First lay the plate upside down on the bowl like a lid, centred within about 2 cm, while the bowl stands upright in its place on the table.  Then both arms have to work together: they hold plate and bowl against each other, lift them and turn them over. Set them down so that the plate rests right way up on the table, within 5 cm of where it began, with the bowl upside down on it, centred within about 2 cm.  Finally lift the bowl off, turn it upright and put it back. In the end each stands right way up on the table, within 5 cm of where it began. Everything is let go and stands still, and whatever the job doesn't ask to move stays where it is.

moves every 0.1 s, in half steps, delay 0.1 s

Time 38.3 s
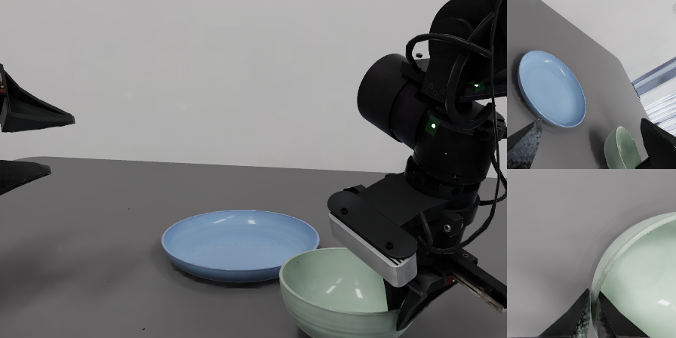C516 R532576378487597519443477579005 L450543413581521555548423458076

R499518496
R499510496498498500514
R501506494498498500507
R501502494496500501510
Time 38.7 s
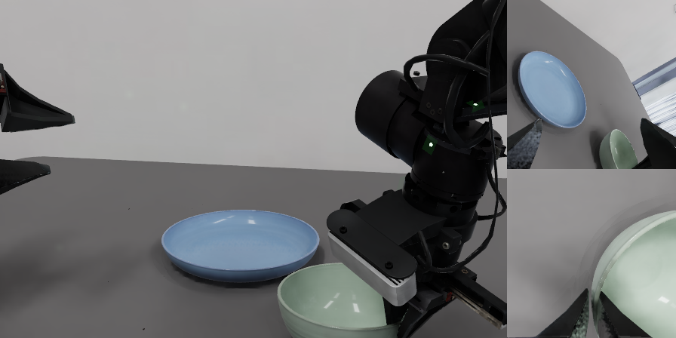C516 R531578379487597520443476578013 L450543413581521555548423458076

R503502492
R501502490
R501502490
R501502492
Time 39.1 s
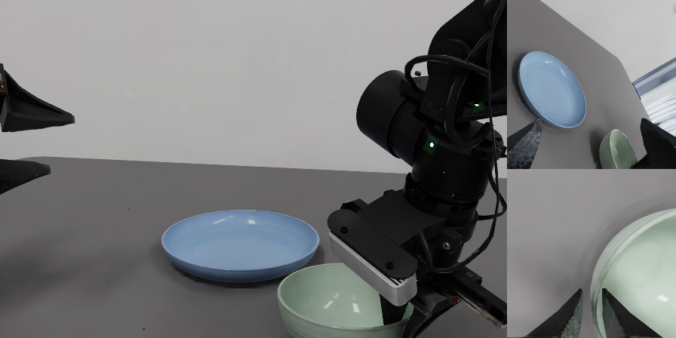C516 R532578378487597519443477579016 L450543413581521555548423458076

R499502494
R499496496
R502490498
R502474498
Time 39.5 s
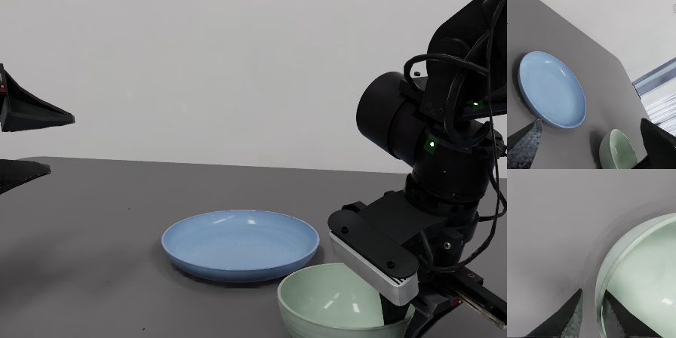C516 R532578378487598518443478579016 L450543413581521555548423458076

R503462495
R507450491
R508446487
R510446484500500498539
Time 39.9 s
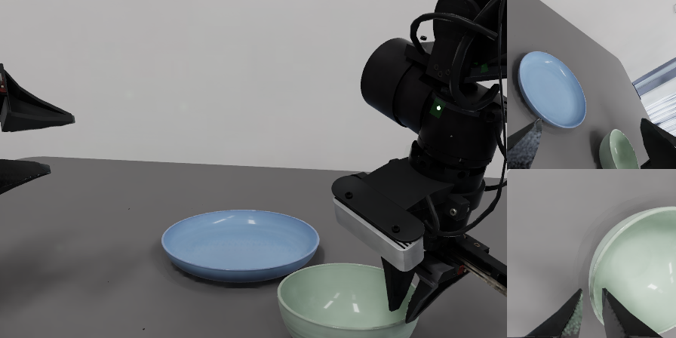C516 R532568377486597519443477579016 L450543413581521555548423458076

R512450482498500498539
R512462484498500498530
R510472486498502498511
R507488493
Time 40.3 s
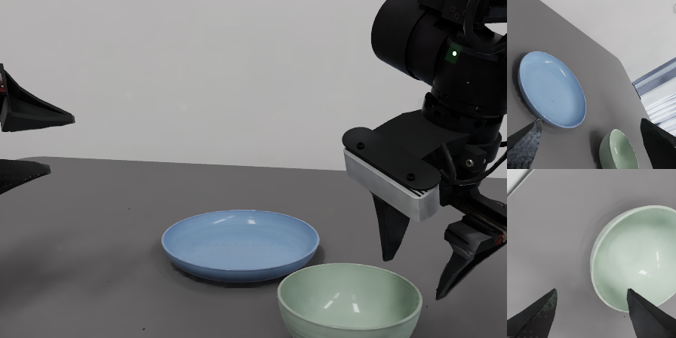C516 R534561375486597518443478579058 L450543413581521555548423458076

R504496497
hold
hold
hold
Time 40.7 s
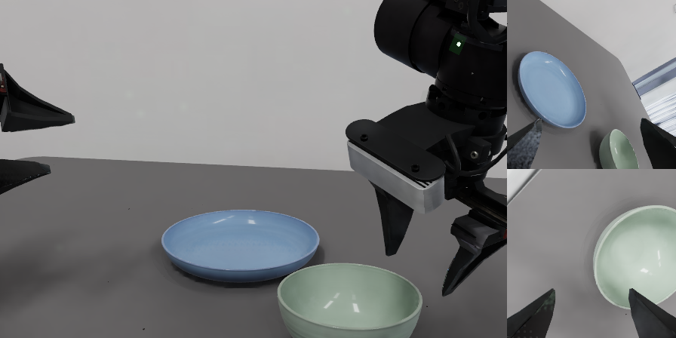C516 R534560374487598518443478579059 L450543413581521555548423458076

hold
hold
hold
hold
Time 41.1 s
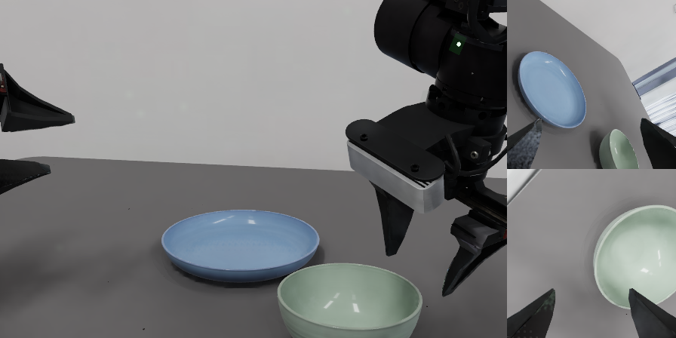C516 R534560374487598518443478579059 L450543413581521555548423458076

hold
hold
hold
hold
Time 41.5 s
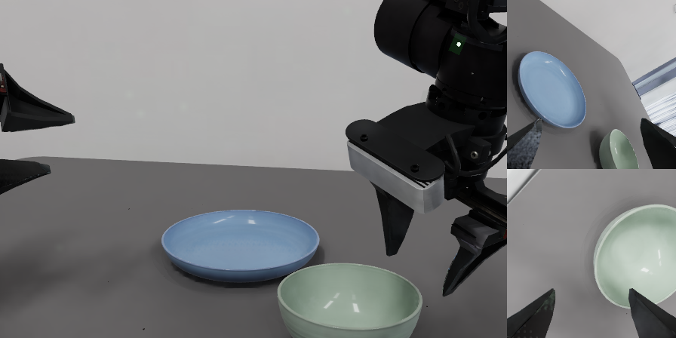C516 R534560374487598518443478579059 L450543413581521555548423458076

hold
hold
hold
hold
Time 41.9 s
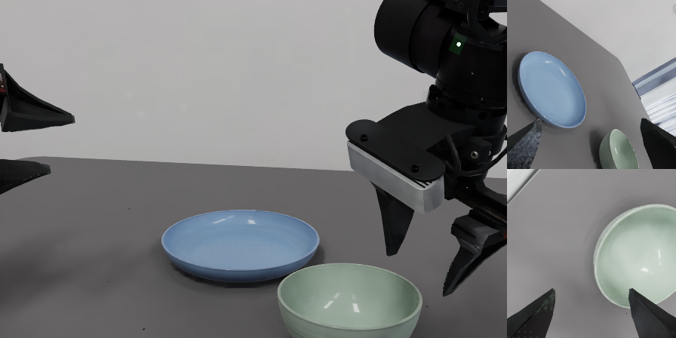C516 R534560374487598518443478579059 L450543413581521555548423458076

done
